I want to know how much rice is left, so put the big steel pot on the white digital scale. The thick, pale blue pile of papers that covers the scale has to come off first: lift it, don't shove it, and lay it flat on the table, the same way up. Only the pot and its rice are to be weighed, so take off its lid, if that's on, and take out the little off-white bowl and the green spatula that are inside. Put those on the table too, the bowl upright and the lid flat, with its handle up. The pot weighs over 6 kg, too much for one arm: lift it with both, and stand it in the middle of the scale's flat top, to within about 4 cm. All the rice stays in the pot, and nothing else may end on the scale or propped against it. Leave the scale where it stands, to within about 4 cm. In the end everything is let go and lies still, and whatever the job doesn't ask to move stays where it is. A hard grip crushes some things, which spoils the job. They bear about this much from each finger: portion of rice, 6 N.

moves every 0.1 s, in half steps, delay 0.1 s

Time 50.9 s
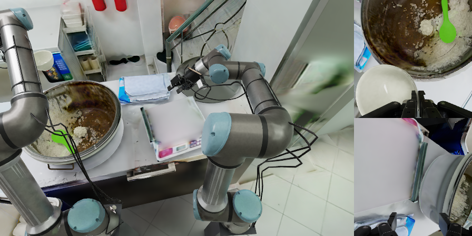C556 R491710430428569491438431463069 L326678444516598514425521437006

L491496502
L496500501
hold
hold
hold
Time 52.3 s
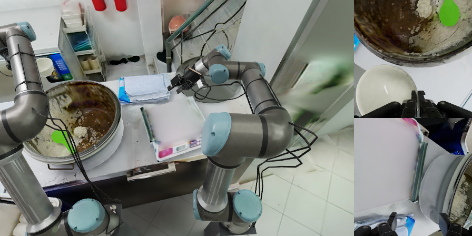C556 R491710430428569491438431463069 L313701455515598514427521435005

L395770546
L422706531
L414746524
L416752512
L436700506
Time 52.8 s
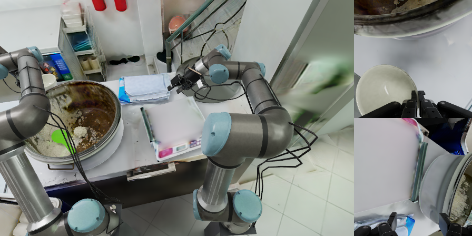C556 R491710430428569491438431463069 L299737461515598514427521435005

L449666500
L468606498
L482564498
L490534498
L496518499
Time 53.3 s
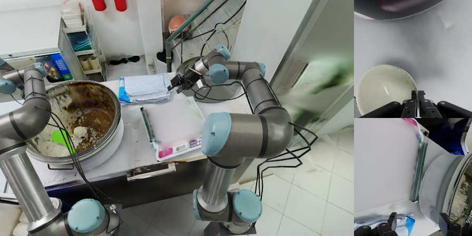C556 R491710430428569491438431463069 L291760462515598514427521435005

L498508500
L500504500
hold
hold
hold
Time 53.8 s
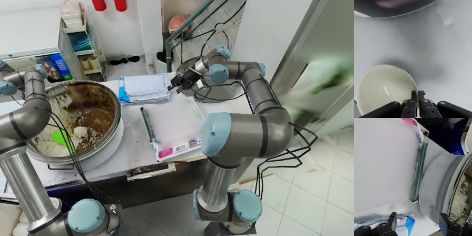C556 R491710430428569491438431463069 L291762461515598514427521435005

hold
L500504500
L500512500
L500514500
L500518502
L500514500500500500526
L500510500500500500526
L500506500500500500526
L500504500500500500526
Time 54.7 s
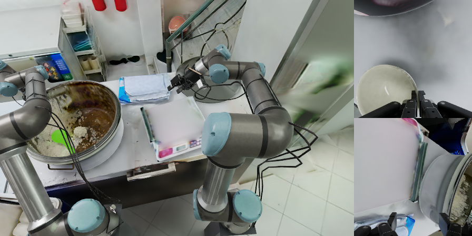C556 R491710430428569491438431463069 L291763462515598514427521435011

L500502500500500500514
hold
L502486500
L502470498
L504440493500500500523
L506412489500500500523
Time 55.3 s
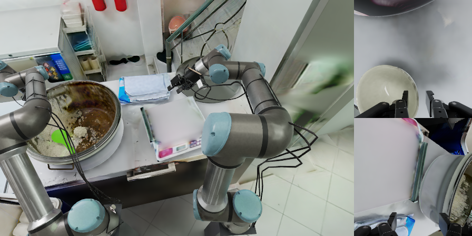C556 R491710430428569491438431463069 L291763461516598514427521435031

L510378482498498502523
L513358476495496505523
L522348462495496507509
L532344453492496509500
L545352436492496511500
